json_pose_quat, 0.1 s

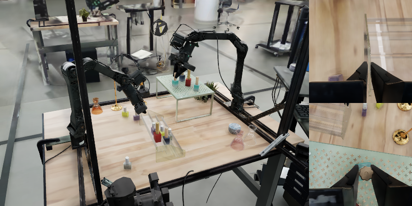R 151 -121 228, -9 50 -86, 99 16 -1, 15. L 68 98 84, -5 -49 -87, -100 8 1, 4. Camera -1062 483 789, 82 -32 -48, -37 -93 0
{"right": {"position": [0.151, -0.121, 0.228], "rotation": [0.201, -0.627, -0.734, -0.166], "gripper": 0.015}, "left": {"position": [0.068, 0.098, 0.084], "rotation": [0.192, 0.657, -0.709, 0.171], "gripper": 0.004}}

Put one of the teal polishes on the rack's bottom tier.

{"right": {"position": [0.136, -0.114, 0.245], "rotation": [0.200, -0.630, -0.731, -0.167], "gripper": 0.000}, "left": {"position": [0.068, 0.099, 0.084], "gripper": 0.000}}
